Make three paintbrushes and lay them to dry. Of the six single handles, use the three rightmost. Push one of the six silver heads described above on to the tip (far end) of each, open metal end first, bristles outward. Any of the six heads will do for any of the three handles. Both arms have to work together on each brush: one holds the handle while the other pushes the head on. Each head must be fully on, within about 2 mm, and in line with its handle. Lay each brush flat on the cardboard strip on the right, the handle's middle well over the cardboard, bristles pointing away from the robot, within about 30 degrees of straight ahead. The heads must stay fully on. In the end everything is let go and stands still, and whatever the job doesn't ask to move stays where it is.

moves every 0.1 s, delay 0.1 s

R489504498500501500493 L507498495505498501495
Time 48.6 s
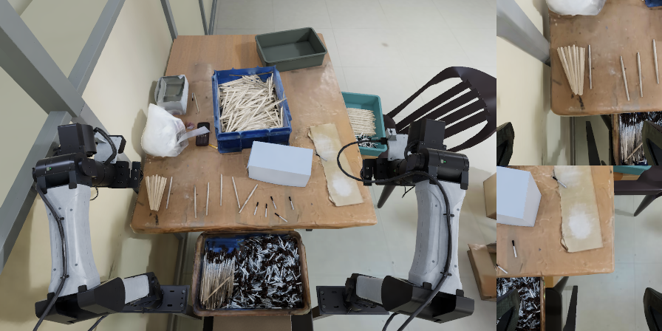C558 R589660343501589546600499500098 L412659343498588548600502499098

R478508496500503500493 L514496490509496502495
R474516501497505500488 L523502494511499501489
R479520506495507500491 L528508500510501500491
R483526510493509500500 L530519505506502499495
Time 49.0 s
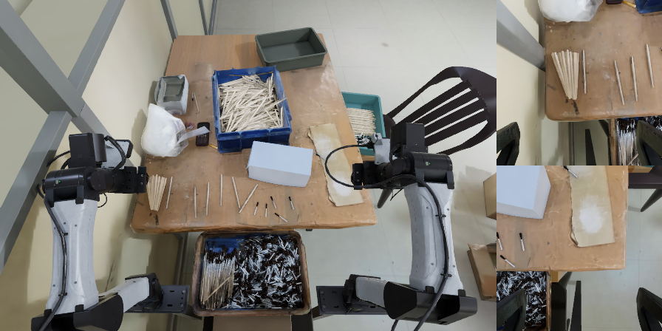C558 R582665342499591542600500502086 L418660342499584555600503497087

R491521509494508499500 L520516505
R487521508495508499489 L519514505503500500491
R481521508495508499489 L524513507505502500491
R474527508494508500494 L531518507505504499495
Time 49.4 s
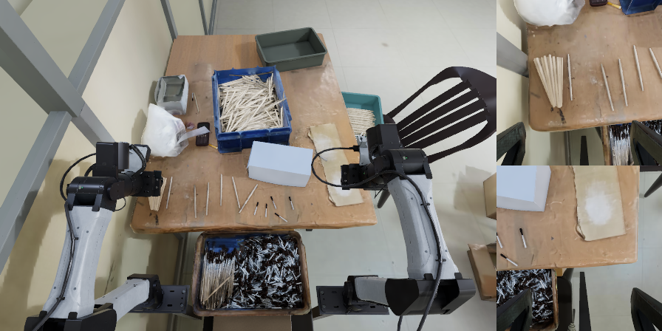C558 R576672343501594534600500498076 L427667344502582557600502493079

R483520508496508500500 L520512504504502499500
R483520507496509500488 L517515506502500500494
R480521508496509500489 L518517509501501500494
R473528508494509500495 L524525510499502501500
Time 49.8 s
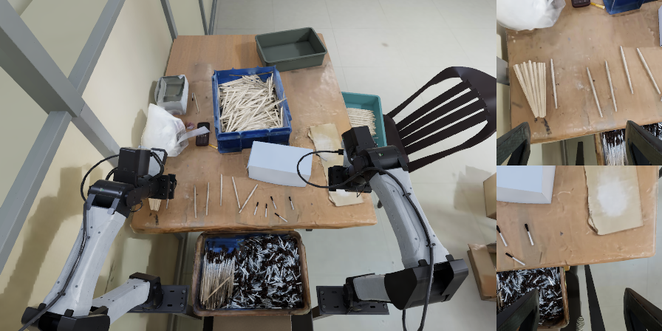C558 R568680344502596527600500494065 L436674346506581558599501487072

R482521507495508500500 L515519508
R481519506496507501490 L518519507500501501492
R477518506496507503490 L523518509503503500492
R470523505494506505495 L530524508502504500500
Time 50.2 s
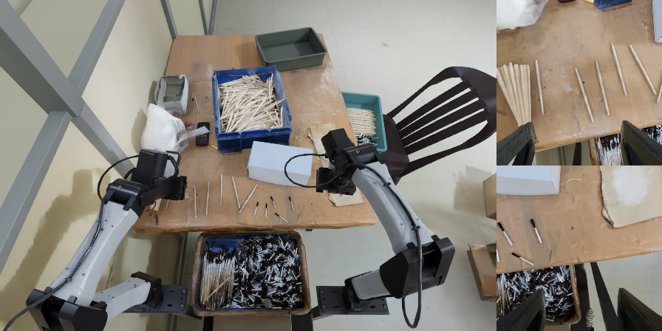C558 R560687345502598520599500489055 L443681349509582557599501483065

R478518504495505504500 L519519505
R478509508498505505492 L520517505502502501491
R476502514502505505492 L526516508505503500491
R471499520503505505500 L533522507504505500495
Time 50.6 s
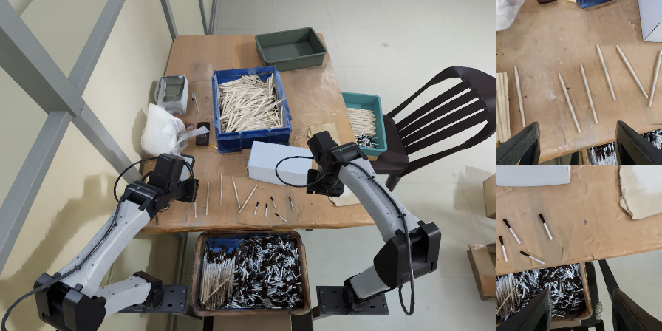C558 R553693346501599514599501485048 L452687351512580558598501478057

R477495519504504505500 L521518504
R474501518502505505489 L521518504502502500491
R470510515499505505489 L526517507504503499491
R463519515496506505495 L533523506503505499500
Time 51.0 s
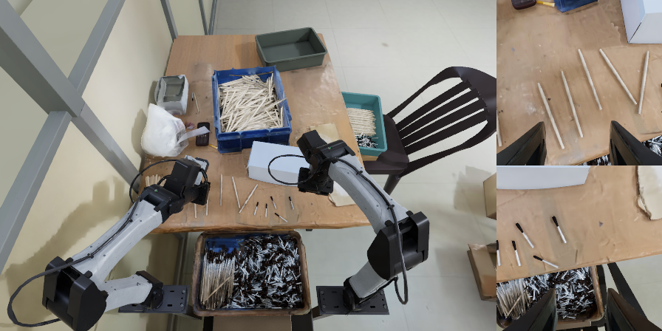C558 R547696349499599512598503482038 L461694353517578560596500472048

R472513512498505505500 L521519504501503501500
R472512513498505505491 L522518504502503500491
R469512514499505506491 L527517506504503499491
R463520515497505506495 L533523506504505500500
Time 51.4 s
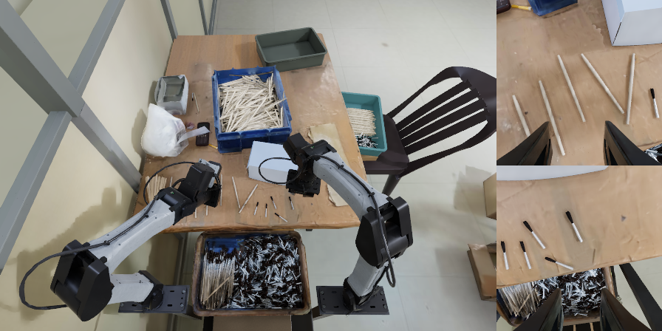C558 R539703350498600505598503478030 L470700355522576561594500467039

R471514511497505505500 L521520503502503501500
R485513506498504502500 L521519503502503501492
R495514504500504498500 L525519506503503499492
R501521500499503495500 L532525506503505499500
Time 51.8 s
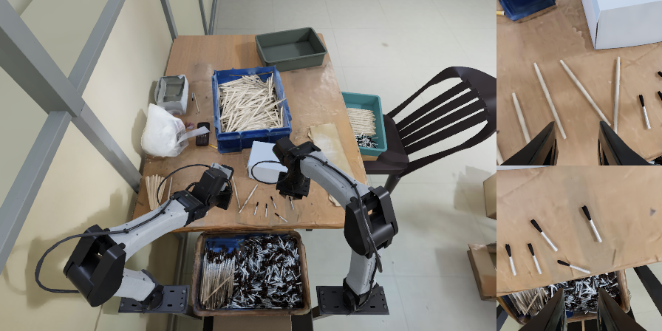C558 R533710350497600499597503475027 L479707357526574562592500462031

R502521498498502495500 L521522503501503501500
R503516498498501496500 L517523502501502501500
R501507503 L516521504502502500500
R500503504 L515524504502502500500
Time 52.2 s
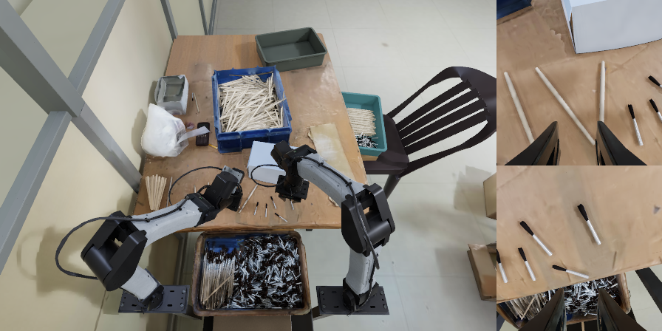C558 R533715349499600496596500473027 L487714359530573562591499458030

R500503504 L512524502
R500503504 L511518501501501501500
R500503504 L509512501
R500503504 L507509501501502501500
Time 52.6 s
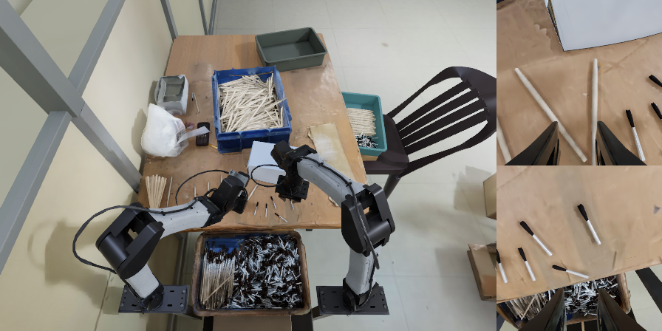C558 R533715349499600496596500473027 L491721360531573561590499456030

R500503503 L506508501502503501500
R500502502 L507508500502504500500
L507509498501505501500
L508511497500506502500
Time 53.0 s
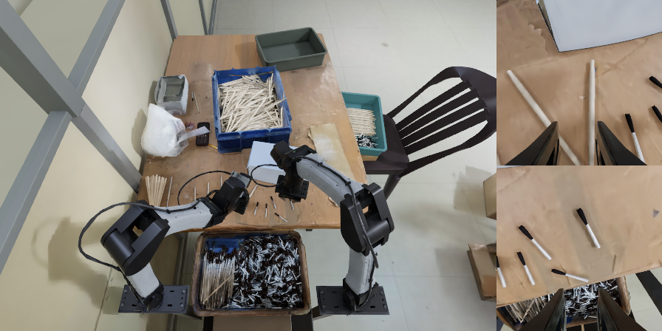C558 R534716350500600497596499473027 L492724360532572562589499455030

L509510497500506501500
L508507497500506501500
L507504497500505500500
L506502497501504500500
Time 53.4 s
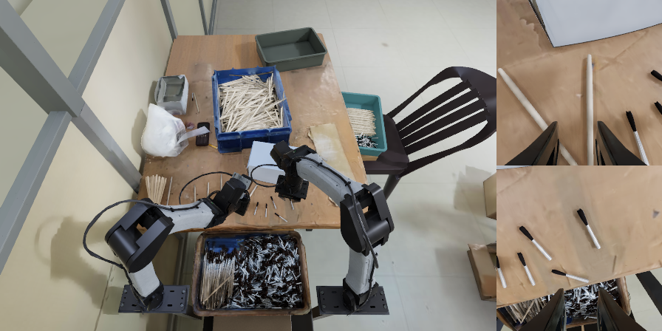C558 R534716350500600497596499473027 L493726360533573560588500452030

L505502498
L505502498
L505502498
L505502498
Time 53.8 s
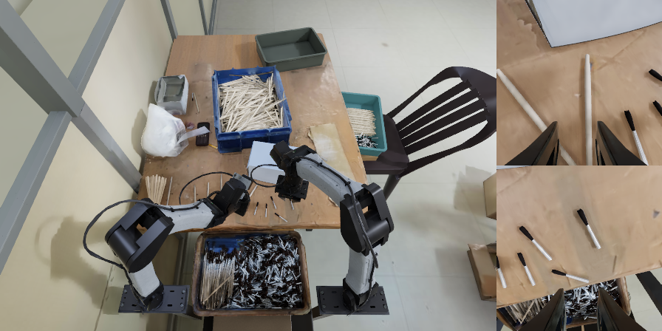C558 R533716350501600497596499473027 L493726360534573560587500451030

L505502498
L504502498
L505502498
L505502498
L505502499
L504502499
L504502499
L504501499
L504502499
L504501499
L504501499
L504501499
L505501499
L504501499
L504501499
L504501499
L504501499
L504501499
L504501499
L503501499
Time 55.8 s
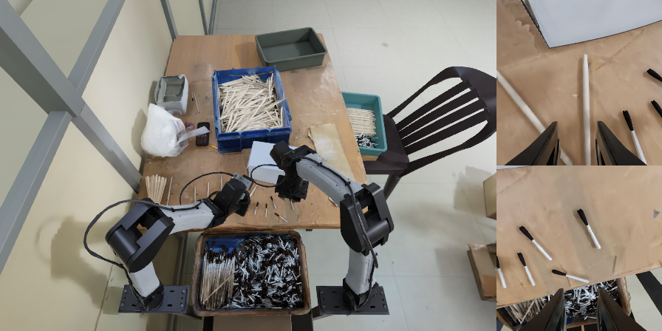C558 R533716350501600497596499473027 L494726360534572560587500450030

hold
hold
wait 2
L497509499500495500495
L494515499500492499495
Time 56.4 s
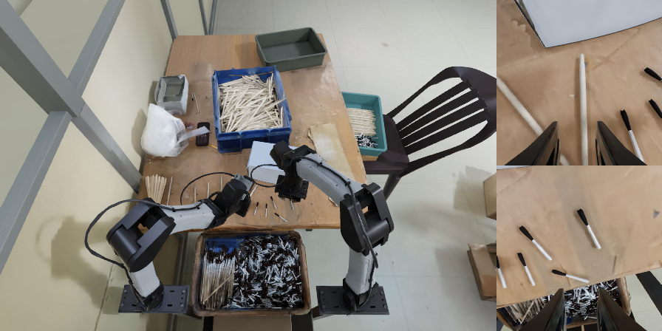C558 R533716350501600497596499473027 L495726360535572560586500449028

L492517498499492500500
L491517498499494501500
L495513499500497500500
L497513498
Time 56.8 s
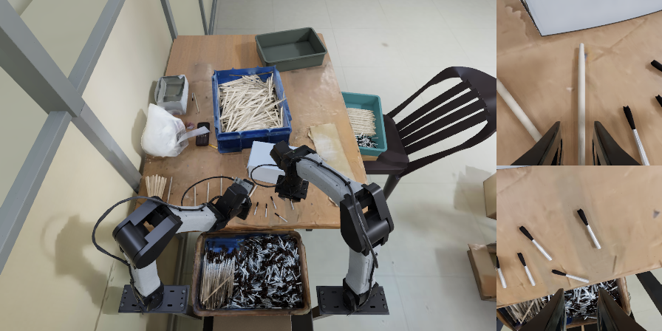C558 R533716350501600497596499473027 L495731359534572561587499452025

L496511498499499502500
L497509498
L498507499500500501500
L499509498
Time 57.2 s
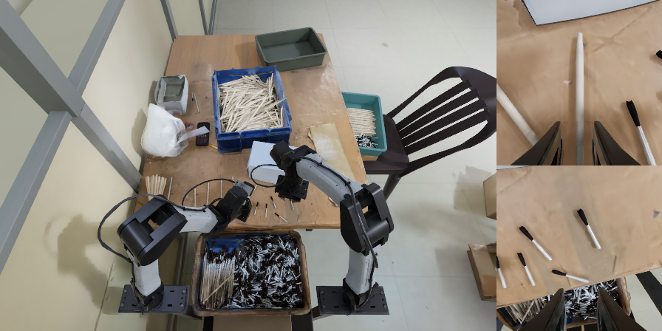C558 R533716350501600497596499473027 L495734358534572560587500451025

L498510497500501501500
L498512496499502502500
L496512495498501502500
L495512495497501503500
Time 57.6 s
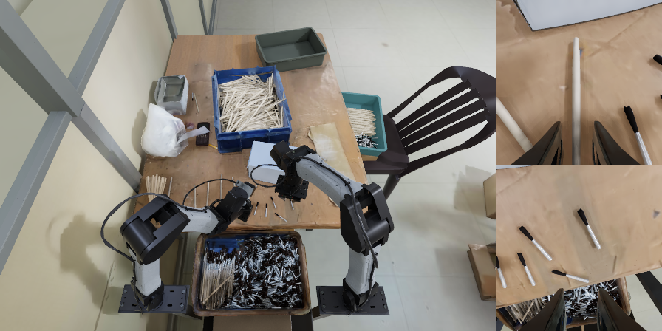C558 R533716350501600497596499473027 L496735359536570562587500450025

L494512495497500503500
L495512495497500503500
L495512495497500503500
L494512495497500503500
L494512495497500502500
L494512495497500502500
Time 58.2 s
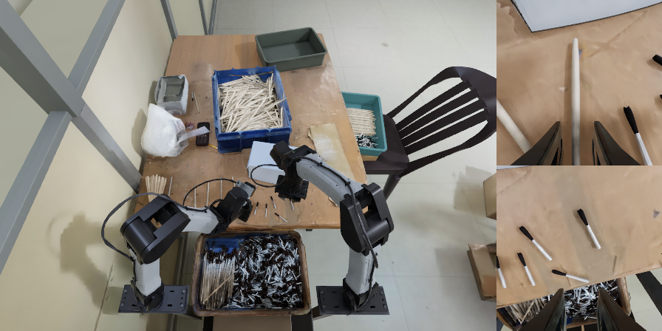C558 R533716350501600497596499473027 L496735359536570562586500450025

L494512494496500503500
L494512494496500503500
L494511495496500503500
L494512495496500503495
L494512494496500503495
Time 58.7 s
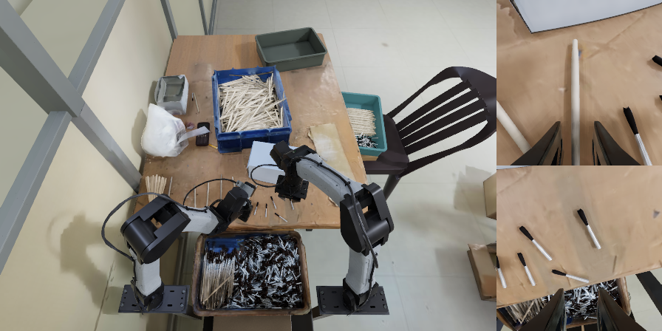C558 R533716350501600497596499473027 L496735359536569562586500450024

L495511494496500502490
L495511494496500502490
L495512494496500502492
L494512494496500502494
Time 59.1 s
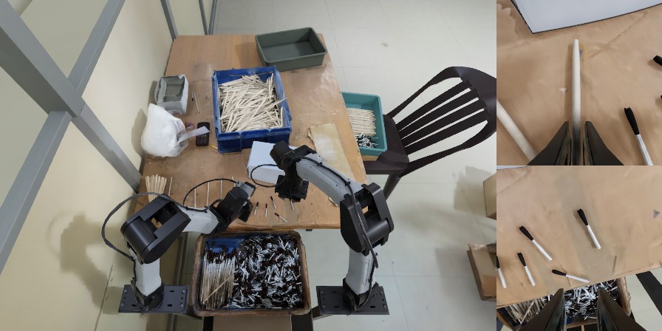C558 R533716350501600497596499473027 L496735359536569562586501450011

L494512494496500502495
L494512494496500503495
L494512494496500503495
L494511494496500503495
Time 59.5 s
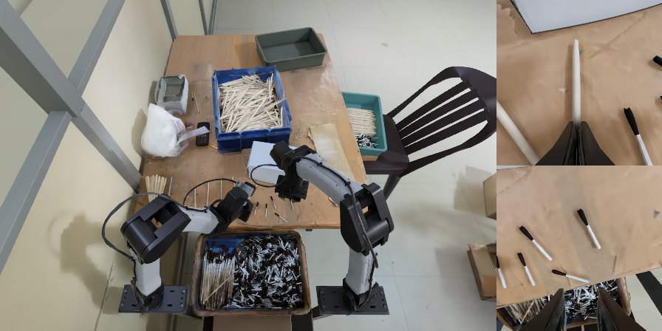C558 R533716350501600497596499473027 L496735359536569562586500450006

L494512494496500503505
L494511494496500502500
L494511494496500502500
L494512494496500503500
L494512494496500503500
L494511494496500503500
L494512494496500503500
L494511494496500502500
L494511494496500502500
L494512494496500503500
L494512494496500503500
L494511494496500502500
L494512494496500503500
L499498498498500501500
L504484503500500498500
L508472507502500497500
L504460512503499495500
L501448517505498494500
L500444520506498493500
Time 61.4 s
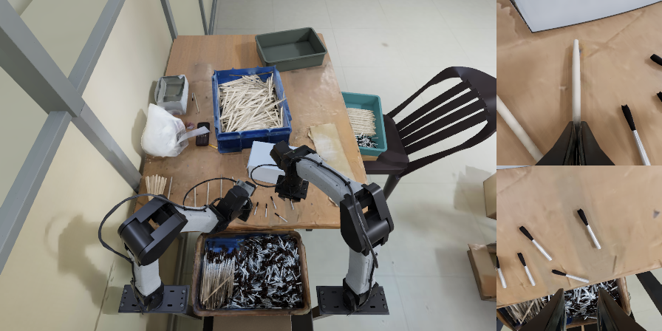C558 R533716350501600497596499473027 L496732358535571561586501449006

R488495506503500501500 L498440517507501493500
R476490512505500502500 L494440511506504495500
R467486518507500504500 L494440506506507496500
R462490513505501503500 L489454497504508497500
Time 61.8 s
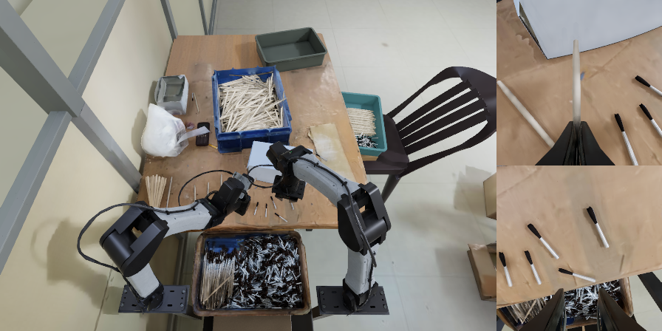C558 R529716351500600499597500474027 L494720359538569561585500447006

R461496505501502501500 L481472488502509499500
R465501499499503499500 L477488483499508501500
R473502501500503500500 L471495477499510502500
R480500505502504501500 L469492475500512501500
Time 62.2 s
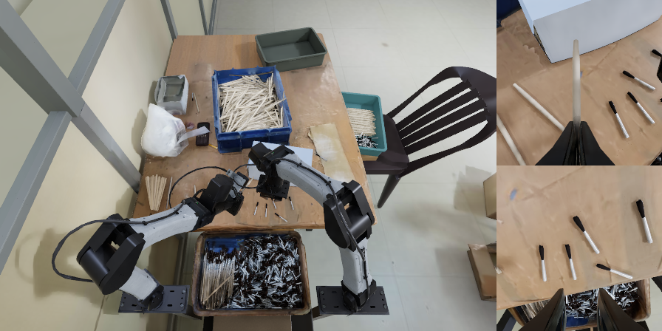C558 R517716351499600500597500476027 L490713355544569558580500439006

R483497509503503502500 L468487474502513499500
R481498509503502502500 L468488477503512498500
R478500510503502503500 L465494477503511498500
R481500509503502502500 L472499482502509499500
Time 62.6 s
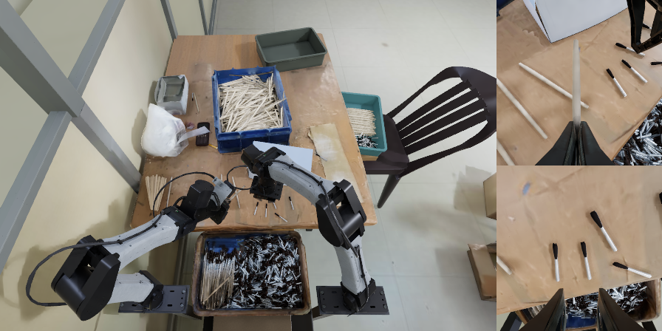C558 R512718351499600500597500474027 L479712347550568553573501431006

R484501508503502502500 L489508483500510500500
R487501507503502502500 L502515485499511500500
R489500507502501502500 L505519486498510500500
R491499506 L505515489498507500500
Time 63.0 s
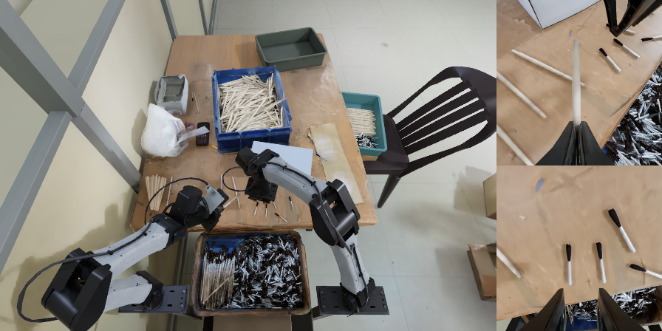C558 R508721351499600500596501474027 L475715342555569548566501425006

R494502504501501501500 L503508493498504500500
R495504502501501500500 L501502497
R497506501 L501499498
R498506500500501499500 L501499498
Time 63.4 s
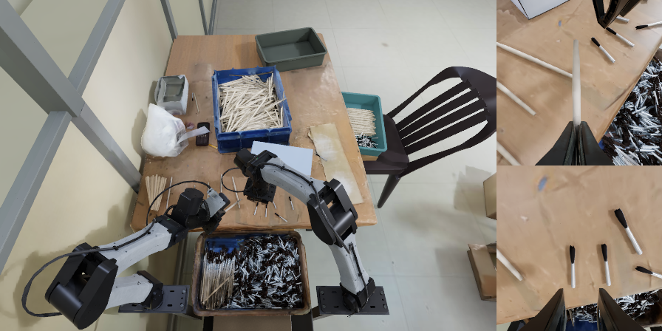C558 R507722352499600500596501474027 L476718340556570545563500422006

R501507498 L501498499
R503510496498501498500 L501498498
R503511496497501498500 L501498499
R503512495497501498500 L500498499
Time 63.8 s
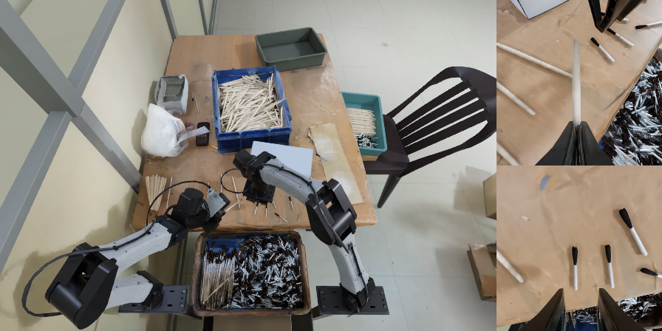C558 R507724352499600500596501473027 L476718340556570545563500422006

R503512495497501498500 L500498499
R502508496 L500498499
R501505498
R501504498
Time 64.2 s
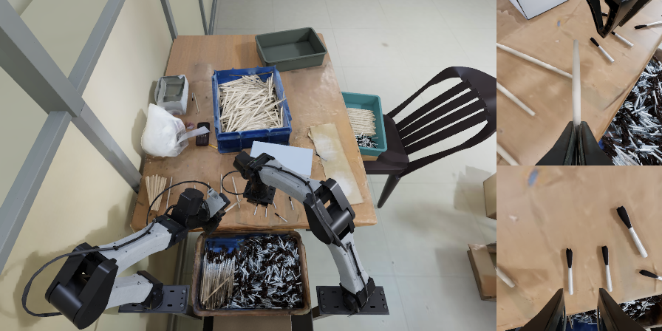C558 R507726351501600498596499473027 L476718340556570545562500422006

R500504498
R501504498
R501504498
R501504498
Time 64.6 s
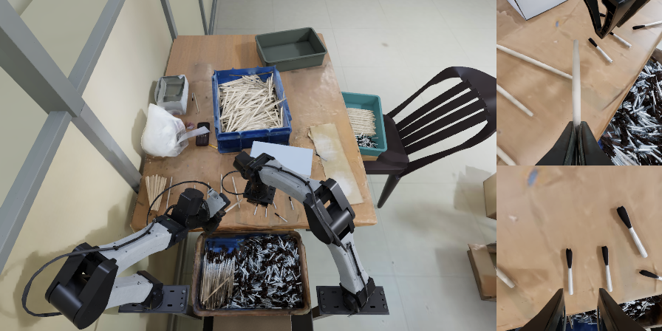C558 R507726351501600498596499473027 L476718340557570544562499422006

R501503498
R501503498
R500503498
R500503499
R500503499
R500503499
